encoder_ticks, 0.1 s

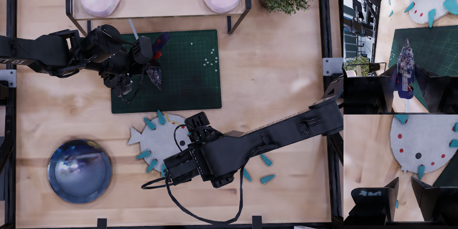R joints 23 122 90 -58 0 0, -154 -90 43, 0 0 -100, 92 39 0, 25. L joints 12 97 40 14 10 81, 48 47 75, -4 -75 -66, -27 64 -72, 33. Camera -115 -5 844, 6 0 -100, -2 -100 0
2306,3440,3074,1390,2043,2048,25,2185,3150,2508,2206,2167,2974,33

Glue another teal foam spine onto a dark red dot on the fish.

2453,3363,2934,1454,2038,2183,27,2185,3150,2508,2206,2167,2974,0
